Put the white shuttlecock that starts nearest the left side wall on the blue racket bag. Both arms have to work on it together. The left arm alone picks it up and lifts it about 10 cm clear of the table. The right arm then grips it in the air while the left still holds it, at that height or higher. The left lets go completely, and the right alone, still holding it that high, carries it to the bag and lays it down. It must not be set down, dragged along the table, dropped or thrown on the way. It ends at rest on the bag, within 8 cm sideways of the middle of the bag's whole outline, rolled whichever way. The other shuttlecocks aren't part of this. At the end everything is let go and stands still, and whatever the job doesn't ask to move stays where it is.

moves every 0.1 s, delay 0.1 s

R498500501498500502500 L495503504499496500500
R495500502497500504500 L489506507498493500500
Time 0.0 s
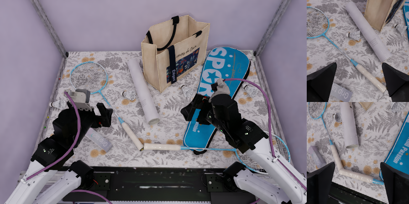C559 R530683352460550577586550512083 L444676352526530592596483478084

R488500504493500509494 L479512514497486500500
R483499507489500513494 L470517520495480499500
R478496509486500518493 L466519524495476499500
R474491510486500521500 L464516526496474498500
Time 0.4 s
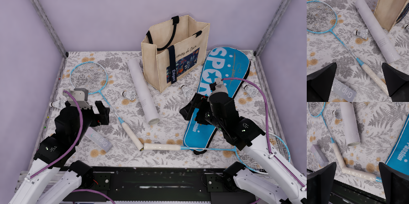C559 R528687353458556571583556504077 L437681357512537592599485494084

R470484510487500524495 L464513527498474497500
R468479511488500525500 L463510527499473497500
R467478512489500526495 L462509527500472497500
R467477513489500526500 L462508527501472497500
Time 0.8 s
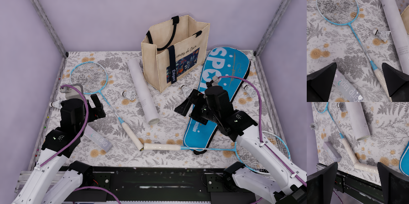C559 R520689355448560561570571490071 L426690364487545588597486521084

R467477513489500527495 L462508527501472498500
R468477514488500527500 L460508527502472498500
R468476514488500527495 L461507527502472498500
R468475514488500526500 L460504527503471499500
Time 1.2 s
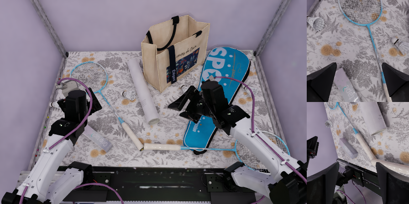C559 R513689358437558553554581476066 L416699371466553578589490545084

R470475513490499525495 L461502527503471499500
R472475513491499524500 L460495529505471500500
R478475511495500520495 L460491531507470500500
R483477510497500516500 L459493530507470501500
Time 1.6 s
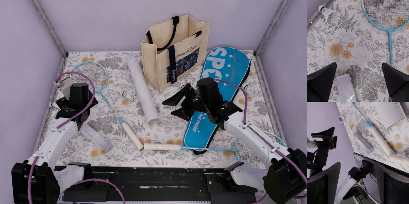C559 R506687360428552547539585465061 L406706378449558563575495566084

R488479507500500511500 L461498528506470501500
R492483505502499508500 L461500526505471501500
R494486504503499505500 L462502525504471502500
R495487504503499504500 L463504522503471503500
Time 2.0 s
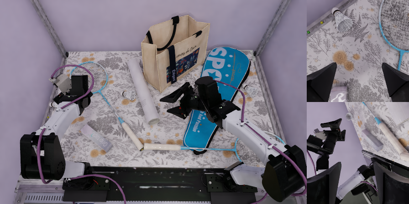C559 R505685361426549546534586463060 L398711385437559550560496580084

R496488504503499504500 L465509518501471503500
R496489504503498503500 L467512513500472503500
R496490503503498503500 L474506506501478503500
R497491503503499502500 L478505502500480504500
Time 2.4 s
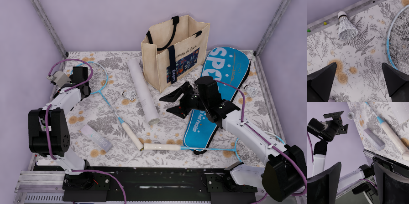C559 R504684361425547546533587464060 L390719391427561531539499592084

R499492503503500502500 L482504499500482504500
R500494502 L483504502500482505500
R501497501 L484505499499484505500
L486503496499486505500
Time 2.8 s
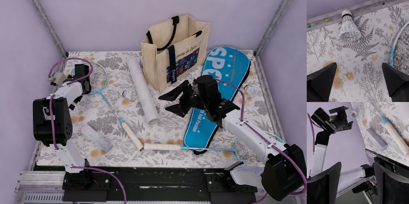C559 R504683362424545547532588466060 L388723392425562522528500596084

L488498495500488505500
L489496496500489505500
L489497497500490506500
L490498497499490506500
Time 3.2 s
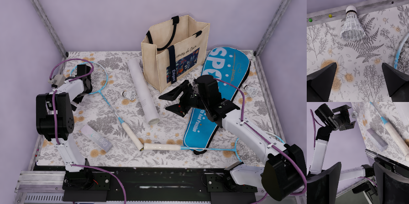C559 R504683362424545547531589466060 L387726392423562515520501598084

L490499497499490506500
L490495497499492506500
L491491497500494506500
L491488497500495506500
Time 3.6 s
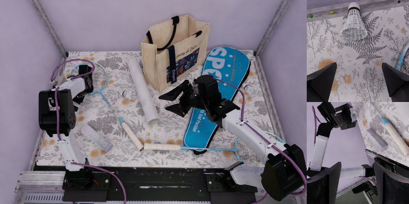C559 R504683362424545547531589466060 L387729392423562511516502599084

L491487498500496506500
L491487498500497506500
L491488499500497506500
L492490498500498505500
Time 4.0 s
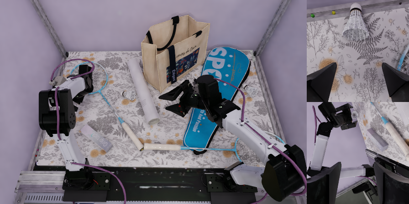C559 R504682362424545547531589466060 L386727392421561510514502599084

L494492499500498504500
L496496498
L498498499
hold
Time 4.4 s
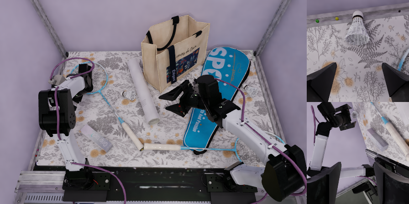C559 R504682362424545547531589466060 L385726391419558508512503599084

hold
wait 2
L495504500500501499494
L489508499500501499494
L481514499500502499490
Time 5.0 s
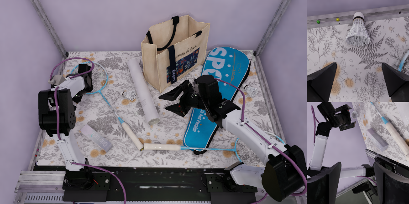C559 R504682362424545547531589466060 L382726391419557508511502599078

L477521499499504499494
L478524500499505499500
L482522504500506498500
L487520507501506498500
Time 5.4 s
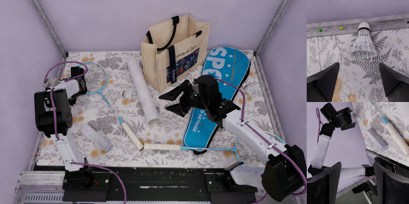C559 R504682362424545547531589466060 L374729389417556506510503599073

L494517507500506497500
L497517507500506497500
L498516506500506496500
L498517504500505496500
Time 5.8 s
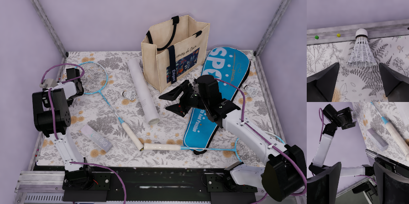C559 R504682362424545547531589466060 L371731391417555508512502599073

L498517503499505496500
L499517503499504496500
L500517503499505496500
L500517503499504496500
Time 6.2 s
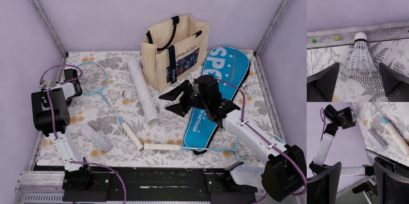C559 R504682362424545547531589466060 L368733391417556508512503599073

L501514503500504496494
L503513502500504496494
L505511503500505496488
L506510503500505496488
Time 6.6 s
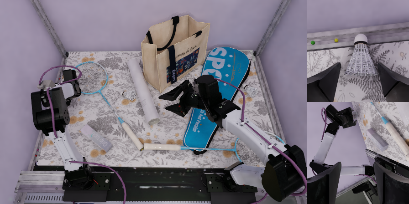C559 R504682362424545547531589466060 L367734392417556508512503599066

L506510502500504496488
L506511501500504496488
L506509500500503497488
L505507500499503497488
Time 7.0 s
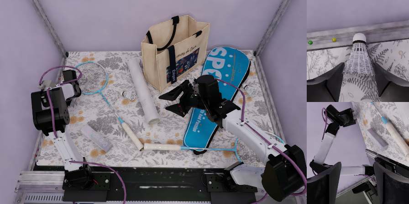C559 R504682362424545547531589466060 L368735392418556510514502599049

L504506499499502497488
L504505499499502497488
L504506499499501497494
L504505499499501497494
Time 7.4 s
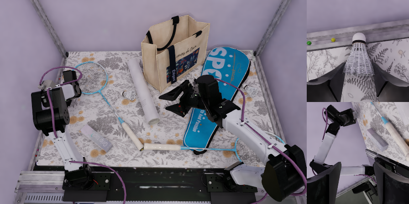C559 R504683362424545547531589466060 L368735392418556511515502599048

L504505498499501498494
L504505498499501498504
L504505498
L504505498
L504505498
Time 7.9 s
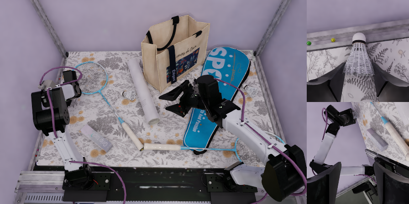C559 R504683362424545547531589466060 L368735392418557511515503599048

L504505498
L504505498
L504505498
L506497498
L508489498
L514469498500501497500
L520450498500501496500
L527436497504505492500
L532426502511509489500
L538434498513512486500
